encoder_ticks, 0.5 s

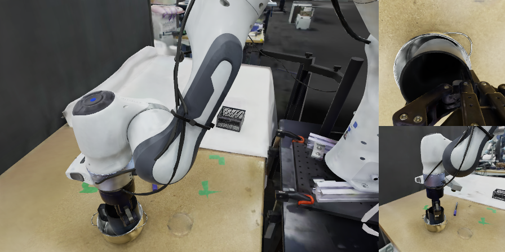R joints 17 45 14 -101 -16 145 -12, 567 322 92, 0 0 -100, -78 63 0, 6. Camera 324 585 622, 23 -77 -59, -96 -29 0
2239,2557,2205,895,1870,3696,1908,6

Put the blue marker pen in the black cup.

2236,2544,2208,889,1872,3687,1911,40
